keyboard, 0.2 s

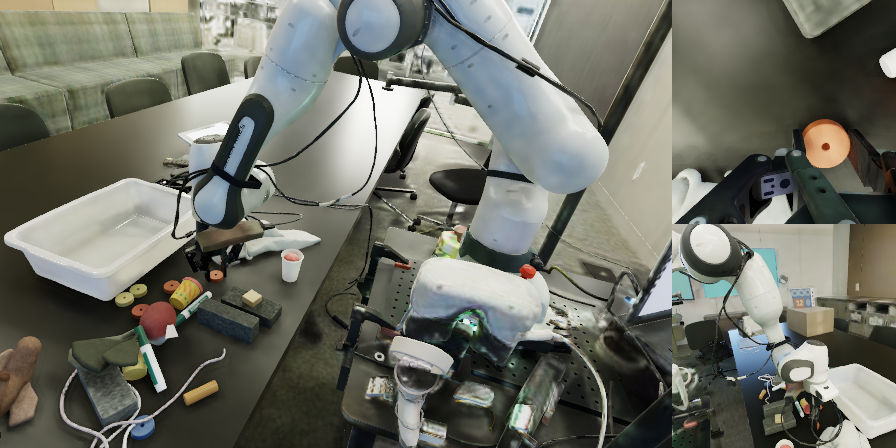R -198 629 726, 0 100 0, -82 0 -57, 34. Camera 644, 8 52 85, 99 -16 0

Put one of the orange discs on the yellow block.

> d2 r4 s1 x34
